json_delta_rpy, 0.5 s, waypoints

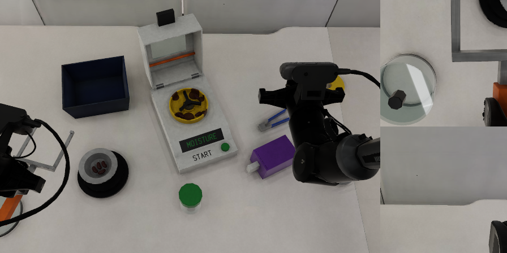R 423 -179 182, 97 2 -23, 2 -100 1, 0. L 195 287 169, 8 -3 -100, -27 -96 1, 16. Camera 3 7 713, 49 1 -87, 1 -100 0

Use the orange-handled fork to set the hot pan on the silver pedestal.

{"right": {"rotation": {"roll": 0.0, "pitch": -0.1, "yaw": 0.0}}, "left": {"position": {"x": 53.8, "y": 21.8, "z": -32.0}, "rotation": {"roll": -0.2, "pitch": 0.3, "yaw": 1.5}, "grip": 0.00}}
